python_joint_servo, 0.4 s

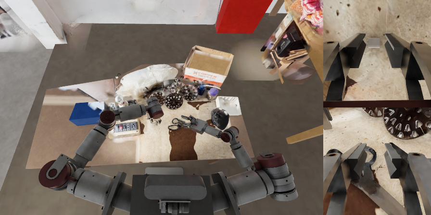R joints 107 -71 -101 -92 52 50 -31, 428 -113 59, 52 66 -54, 79 -62 0, 27. L joints 5 98 12 -45 -97 75 -47, 410 85 27, 0 0 -100, -37 -93 1, 29. Camera -2 38 1191, 42 0 -91, 0 -100 1
right.servo_j([1.860, -1.241, -1.760, -1.609, 0.905, 0.880, -0.533])
right.gripper.move(0.027)
left.servo_j([0.082, 1.712, 0.203, -0.777, -1.687, 1.309, -0.814])
left.gripper.move(0.029)

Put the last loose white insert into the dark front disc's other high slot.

left.servo_j([0.089, 1.728, 0.212, -0.753, -1.689, 1.309, -0.805])
left.gripper.move(0.030)
